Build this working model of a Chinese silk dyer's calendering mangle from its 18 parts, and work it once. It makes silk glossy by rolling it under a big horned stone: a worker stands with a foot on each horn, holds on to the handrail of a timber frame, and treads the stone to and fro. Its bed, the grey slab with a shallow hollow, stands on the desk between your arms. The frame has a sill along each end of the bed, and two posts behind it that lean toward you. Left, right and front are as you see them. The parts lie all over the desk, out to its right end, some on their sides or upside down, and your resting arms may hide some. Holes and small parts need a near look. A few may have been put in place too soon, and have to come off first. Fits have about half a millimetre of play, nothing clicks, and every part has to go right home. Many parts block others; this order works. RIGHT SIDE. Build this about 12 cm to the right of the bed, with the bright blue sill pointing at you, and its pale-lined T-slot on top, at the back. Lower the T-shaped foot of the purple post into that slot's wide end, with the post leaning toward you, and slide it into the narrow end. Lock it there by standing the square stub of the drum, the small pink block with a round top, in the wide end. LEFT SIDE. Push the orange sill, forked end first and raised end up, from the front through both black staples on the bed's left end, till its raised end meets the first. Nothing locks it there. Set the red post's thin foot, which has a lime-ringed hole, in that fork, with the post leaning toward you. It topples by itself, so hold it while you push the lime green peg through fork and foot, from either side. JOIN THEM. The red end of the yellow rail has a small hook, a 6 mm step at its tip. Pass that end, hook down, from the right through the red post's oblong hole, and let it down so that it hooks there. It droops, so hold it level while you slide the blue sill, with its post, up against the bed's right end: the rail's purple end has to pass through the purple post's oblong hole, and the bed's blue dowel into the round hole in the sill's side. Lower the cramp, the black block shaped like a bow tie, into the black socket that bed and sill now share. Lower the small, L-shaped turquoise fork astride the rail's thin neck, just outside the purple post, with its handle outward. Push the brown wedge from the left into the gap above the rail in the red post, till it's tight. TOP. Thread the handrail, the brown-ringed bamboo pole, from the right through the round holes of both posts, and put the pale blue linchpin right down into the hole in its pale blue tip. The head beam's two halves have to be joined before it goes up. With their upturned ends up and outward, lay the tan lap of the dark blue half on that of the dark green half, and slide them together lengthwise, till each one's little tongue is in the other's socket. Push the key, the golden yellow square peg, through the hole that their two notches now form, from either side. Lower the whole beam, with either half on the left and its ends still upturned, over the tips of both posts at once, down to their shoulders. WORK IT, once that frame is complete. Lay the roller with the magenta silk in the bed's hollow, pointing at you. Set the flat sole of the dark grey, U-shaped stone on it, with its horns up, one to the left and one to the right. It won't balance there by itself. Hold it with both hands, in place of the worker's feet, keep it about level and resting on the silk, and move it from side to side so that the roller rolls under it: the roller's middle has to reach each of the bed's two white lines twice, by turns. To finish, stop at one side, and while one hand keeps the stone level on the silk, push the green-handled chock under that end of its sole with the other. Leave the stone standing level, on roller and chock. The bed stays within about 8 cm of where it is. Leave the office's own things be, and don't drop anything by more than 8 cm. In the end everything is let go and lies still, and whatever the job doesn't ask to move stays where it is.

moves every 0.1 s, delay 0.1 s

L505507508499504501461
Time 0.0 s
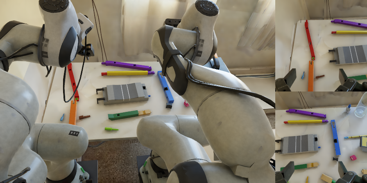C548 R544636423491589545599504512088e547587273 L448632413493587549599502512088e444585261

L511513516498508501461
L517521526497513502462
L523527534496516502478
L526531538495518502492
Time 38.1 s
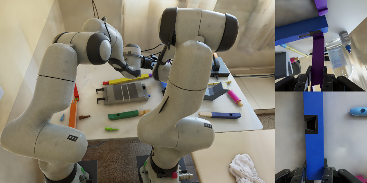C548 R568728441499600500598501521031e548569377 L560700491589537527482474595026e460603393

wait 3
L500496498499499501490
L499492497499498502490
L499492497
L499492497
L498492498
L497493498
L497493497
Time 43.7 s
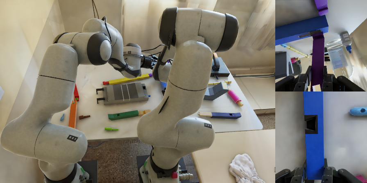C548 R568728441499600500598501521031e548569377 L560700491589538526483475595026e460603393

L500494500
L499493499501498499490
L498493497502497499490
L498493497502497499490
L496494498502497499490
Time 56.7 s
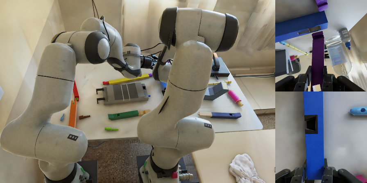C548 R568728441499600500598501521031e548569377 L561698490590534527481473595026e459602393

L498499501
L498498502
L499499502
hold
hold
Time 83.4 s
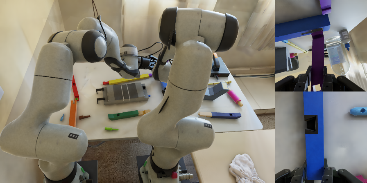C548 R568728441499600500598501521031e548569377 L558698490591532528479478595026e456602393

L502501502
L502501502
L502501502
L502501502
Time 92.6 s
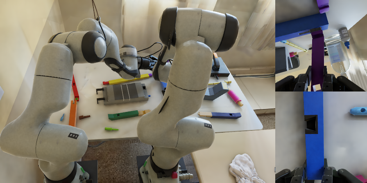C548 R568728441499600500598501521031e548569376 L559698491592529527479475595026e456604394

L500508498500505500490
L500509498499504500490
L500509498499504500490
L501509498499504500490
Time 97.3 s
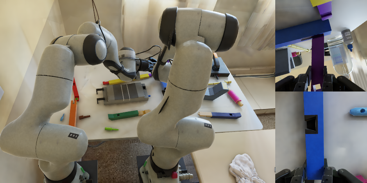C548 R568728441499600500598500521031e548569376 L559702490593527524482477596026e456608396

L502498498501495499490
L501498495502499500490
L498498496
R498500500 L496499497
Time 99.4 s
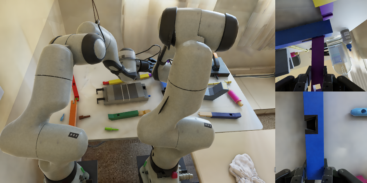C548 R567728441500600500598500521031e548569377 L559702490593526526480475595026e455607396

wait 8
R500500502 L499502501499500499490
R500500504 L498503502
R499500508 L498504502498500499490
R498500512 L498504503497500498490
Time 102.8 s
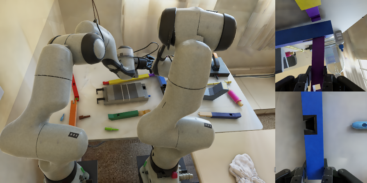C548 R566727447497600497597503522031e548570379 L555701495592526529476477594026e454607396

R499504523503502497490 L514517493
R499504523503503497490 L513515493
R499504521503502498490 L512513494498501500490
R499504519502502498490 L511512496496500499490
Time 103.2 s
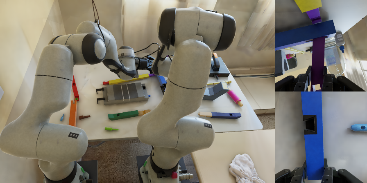C548 R566727448498600498598503522031e548571379 L555702495591527530477475594026e455607396

R499504520502502498490 L511512495497502499490
R498504520502502498490 L511511494499505499490
R498503521503502498490 L511509495498506499490
R498503521503502498490 L511509496496506498490
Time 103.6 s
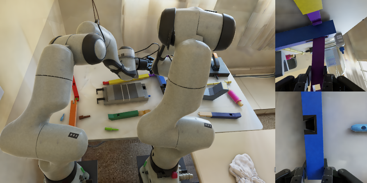C548 R566727448498600497598503522031e548571379 L555703495591528530477475594026e455608396

R498503521503501498490 L511509494497504499490
R498503521503501498490 L511510493499501499490
R497504521502501498490 L511510492
R497503521502501498490 L510509493498503499490
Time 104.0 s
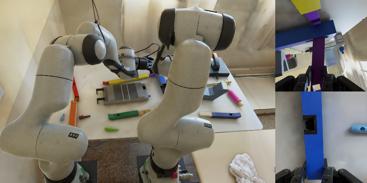C548 R566727449498600498598503521031e548571380 L556703495591528530477476594026e455608396

R497503521502501498490 L510509492498503499490
R497503521503501498490 L510508492498503499490
R497503521503501498490 L510508492498503499490
R497503521503501497490 L510508492498503499490
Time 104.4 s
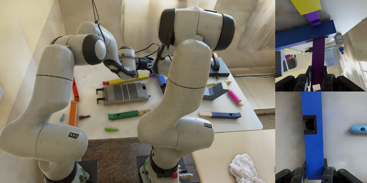C548 R566727449497600497598503521031e548571380 L556703495591528530477476594026e455609396

R497503521503501497490 L510508492498503499490
R497503521503501497490 L510508492498503499490
R497503521503501497490 L510508492498503499490
R497503521503501497490 L510508492498503499490
R497503522503501497490 L510508492496505499490
R497503522503501498490 L510508492495507499490
R497503523503501498490 L511508491495508499490
R497503524503501498490 L511508490495509498490
R497505521502501498490 L509508493496507499490
R496506520502501498490 L509509493497506499490
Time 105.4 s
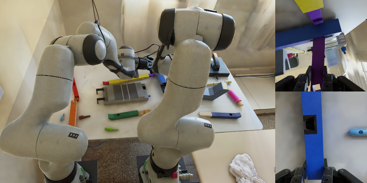C548 R566727451498600498598503521031e548571380 L556702495592528527479478595026e455609396

R496506519502501498490 L509509493499505500490
R496506519502501498490 L509509492500504500490
R496505520502501498490 L508508493498503500490
R496504521502500498490 L507506494497503499490
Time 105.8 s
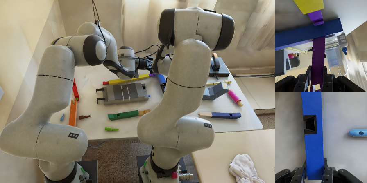C548 R565727451498600498598503521031e548571380 L556703495593528526480479596026e455610397

R496504522502500498490 L507506494498504499490
R496504522502500498490 L507506494499506500490
R495504522502500498490 L507506493500505500490
R495504522502500497490 L507506492500504500490
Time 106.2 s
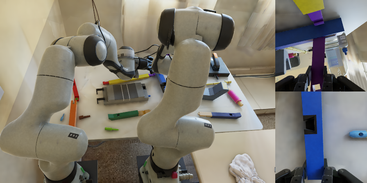C548 R565727452497600497598503521031e548572381 L557703495593528525480479596026e455610397

R495504522502500497490 L507506492499503500490
R495504522503500497490 L507506492498503499490
R496504523503500497490 L508506492498503499490
R496504524503500497490 L508505492499503499490
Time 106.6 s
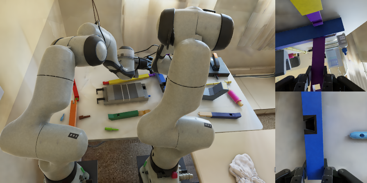C548 R565727452497600497598503521031e548572381 L556703495593528525481479596026e455610397

R497504523503500497490 L508505492499503499490
R497503522503500497490 L508505492499503499490
R497503521503500498490 L508505492499503499490
R497503521503500498490 L508505492499503499490
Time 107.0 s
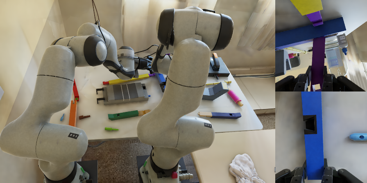C548 R565727453497600497598503520031e548572381 L556703495593528525481479596026e455610397

R497503521503500498490 L508505492499503499490
R497503521503500498490 L508505492499503499490
R497503521503500498490 L508505492499503499490
R497503521503500498490 L508505492499503499490
R498504516 L506504492
R498504513502500498490 L505504493499502500490
R499504510501500499490 L504503493
R499504507 L503502494499501500490
R500504504 L503502494
R500504501500500500490 L502501495500500500490
R500504499 L501501495
R500504499 L500501496
R500504500 L500500496
R499504500501500500521 L499500497500500500522
R499504500501500500521 L499500497500500500522
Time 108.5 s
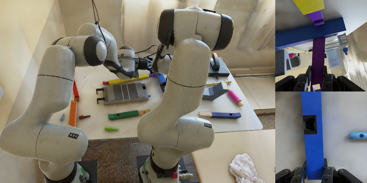C548 R565727452497600497598503520031e548572381 L557703495593528525481479596026e455610397

R499504500501500500521 L499500497500499500522
R499504501501500500514 L499500497500499500514
R498504501 L498499499
R498504501 L497499500
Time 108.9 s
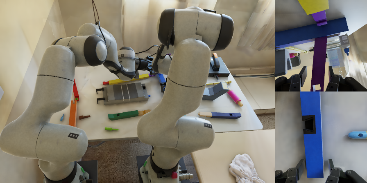C548 R566727452497600497598503520052e548572381 L557704494593528524481480596048e456610397

R498504500 L497498501
R499503500 L497498501
R499503500 L497499501
R500502501 L498500501
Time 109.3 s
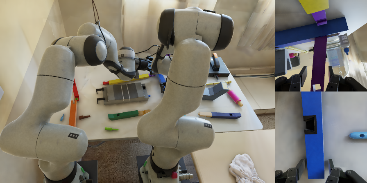C548 R565728452497600498598503520052e548572382 L557704494593528525480479596048e455610397

hold
hold
hold
hold
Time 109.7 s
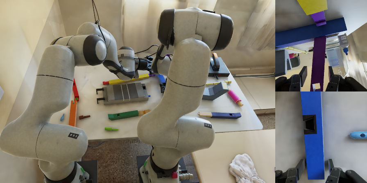C548 R565728452497600498598503520052e548572382 L556704494593528525480479596048e455609397

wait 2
R500496501 L496499499
R500493501 L492498498
R500487501 L483495495
R501481500 L476492493
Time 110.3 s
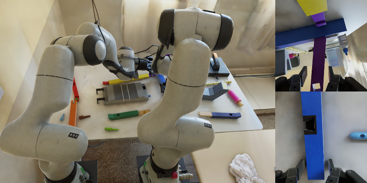C548 R565728452497600498598503520052e548572382 L556704494592528526480479596048e454609397

R500477498 L467487488
R500474496 L460482484501501500500
R500473494 L462482482
R502465493 L457473473504502506500
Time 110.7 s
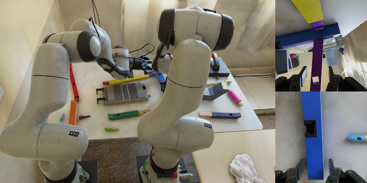C548 R565726454497600499598503520052e548571380 L546702493592529527479478595048e450604395

R503458492 L454465465508503511500
R513457486496496497484 L457461461510504514500
R522459480493493495484 L460460460510504516500
R530462474491491493485 L463464461509504517500
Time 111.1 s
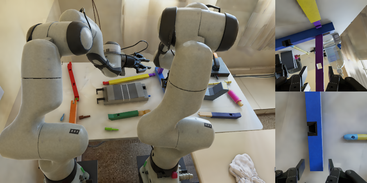C548 R566718454497600498598504521044e548568375 L534694486590534528482469593048e445591387

R526471478493493493500 L473475470507503513500
R528478477492491493500 L474477472507504513500
R531482475491489492500 L472477473507505513500
R536484472489488491500 L468474473508505514500
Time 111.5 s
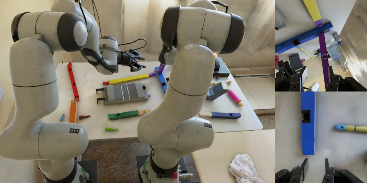C548 R573712449502600492596501529036e549566370 L526685478585543530488459591048e445577375

R531485477491491493500 L474477479506505511500
R533484477491490493500 L473473478507505511500
R536483475490489493500 L472471477507506512500
R541482472488488492500 L469469475508506514500
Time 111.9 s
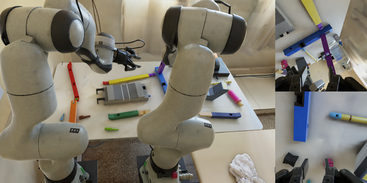C548 R581711444508598484592499539036e550566370 L518680471580551531496452588048e445570364

R534483477491491493500 L476473480506505511500
R525485484494494494500 L475470479506505512500
R517487489496497495500 L474469477507505513500
R513488490497498496500 L470467476507505514500
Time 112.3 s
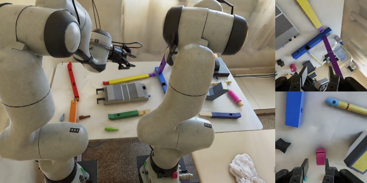C548 R587709440512597478589499546036e550566370 L510674465575558532506445583048e445564353

R512488491497498496500 L477471480505504510500
R512488491498498496500 L476468479505504510500
R510489493498499497500 L474467477505505512500
R506491495 L471464476505505513500
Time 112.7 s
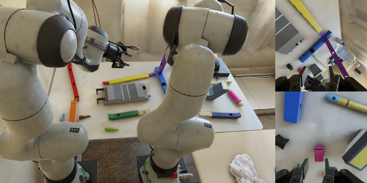C548 R589708438515596476588498548036e550565369 L502668459569564534517440578048e446560340

R503494497 L478468481504503510500
R500498498 L478466479504504510500
L476466477504505511500
R498503499 L472463475504506513500
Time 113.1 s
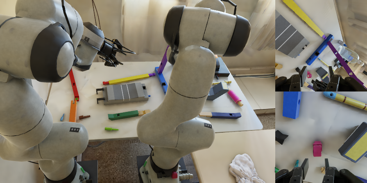C548 R591706438516596476587498548036e550565367 L494661453562570535528438573048e448558327

R498503499 L479467480503504509500
R498503499 L478465478503504510500
R498502500 L477465476503505511500
R499502500 L473462473504506513500
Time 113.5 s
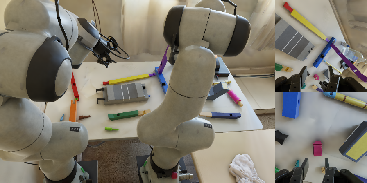C548 R591706437516596475588498548036e550565367 L487655448555575536539438568048e449558315

R499501501 L479466479503504509500
R499501502 L477464477503504510500
R499501502 L475464476503505512500
R499501502 L471461474503506514500
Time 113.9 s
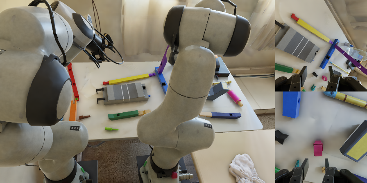C548 R591706437516596475588498548036e550565367 L479648442549579537550440563048e451560304

R499501502 L477466479503504510500
R500501502 L476465478503503510500
L474465476503504512500
L469462473503506514500
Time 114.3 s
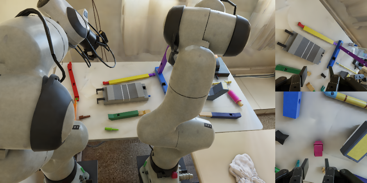C548 R590706437516596475588498548036e550565367 L472641436541583537560444557048e454564294

L475466479503504511500
L474464478503505511500
L472464476504506513500
L467461474504507515500
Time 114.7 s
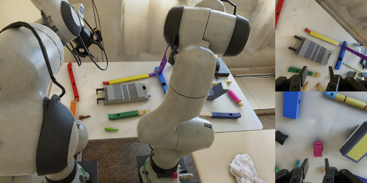C548 R590706437516596476588498548036e550565367 L465635430534586538569450552048e456568285

L473465479503505512500
L473463478503505512500
L471461477503506514500
L466458475503507515500
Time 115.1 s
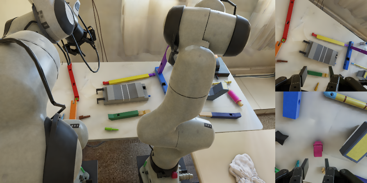C548 R590706437516596476588497548036e550565367 L458629424525589539578457546048e458572279

L472462480503505512500
L471460479503505512500
L468459477502506514500
L464456475502507516500
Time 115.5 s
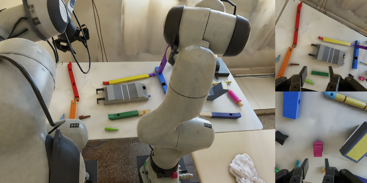C548 R590706437516596476588497548036e550565367 L451623418517590540585466540048e460577273

L471461480502505512500
L470460479502505512500
L467460476502505514500
L464458474502506515500
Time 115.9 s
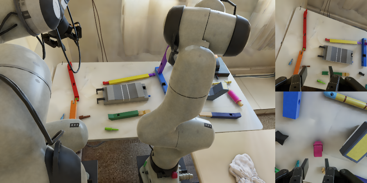C548 R590706437516596476588498548036e550565367 L444616412509591540592476533048e461580270

L469461478502504513500
L471463479501503511500
L473466481501503510500
L474468483501502510500
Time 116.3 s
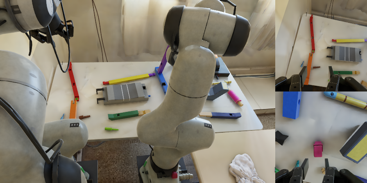C548 R590706437516596476588498548036e550565368 L437609407501591541596487526048e461583267

L475470484501502509500
L477472486500501507500
L479474487500500506500
L480475488501500506500
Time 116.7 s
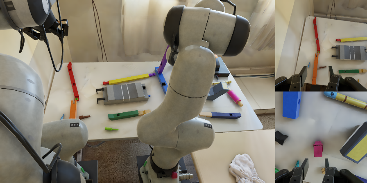C548 R590706437516596476588498548036e550565368 L433606404497591541597493522048e461584265

L481475488501500506500
L481476488501499506500
L482476487501499505500
L483477489501499504500
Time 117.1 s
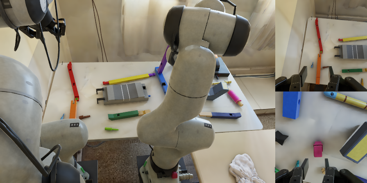C548 R590706437516596476588498548036e550565368 L431604403495591541598497520048e461585265

L485479490501498503500
L486481491500498503500
L486482492500498503500
L487482493500498503500
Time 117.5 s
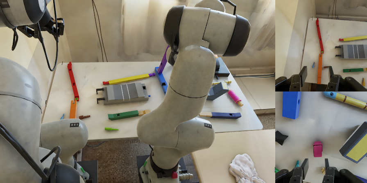C548 R591706437516596476588497548036e550565368 L431603402494591541598498520048e461585264

L487481493501498503500
L490483494
L493489496
L497496499
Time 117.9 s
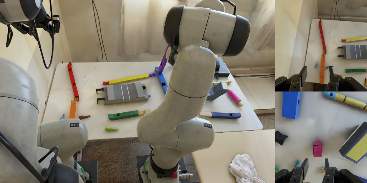C548 R591706437516596476588497548036e550565368 L428599400491590542598500521048e461585264

hold
L501503501
L501503501
L501503501
L501503501
L501503501
L501502501
L501502501
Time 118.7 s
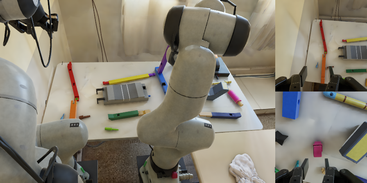C548 R591706437516596476588497548036e550565368 L427598400491590542598500521048e461585264

L501501501
L501500502
L501500502
L501499502
L501499502
L501499502
L501499502
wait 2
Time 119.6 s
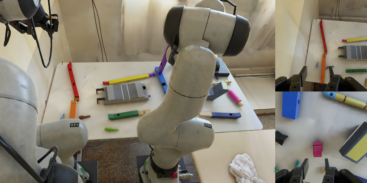C548 R591706437516596476588497548036e550565368 L427599400491590542598500521048e461585264

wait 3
R501510497
R503519495499500501500
R504525494498500501500
R504524496
R503521497
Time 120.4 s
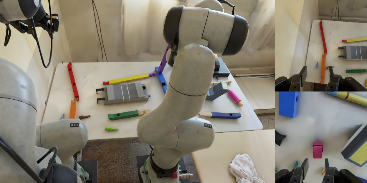C548 R591710436516595474588498548036e551566370 L427598400491590542598500521048e461585264

R503517498
R503513499
R503511499
R502511499
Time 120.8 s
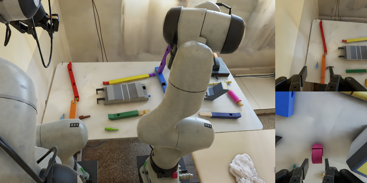C548 R592715435516595473588499548036e551568374 L427598400491590542598500521048e461585264

R501508499
R501508498
R501509498
R501508498
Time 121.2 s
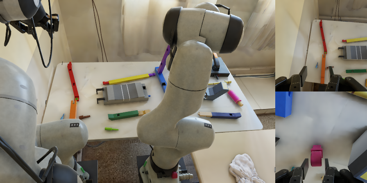C548 R592718435516595473588499548036e551569376 L427598400491590542598500521048e461585264

R501506498
R501504498
R500503499
R500502499
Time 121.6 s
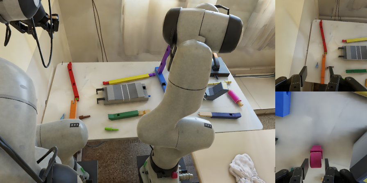C548 R593719434517595472588499548036e551569377 L427598400491590542598500521048e461585264

R499502499
R498502498
R497501498
R496500499
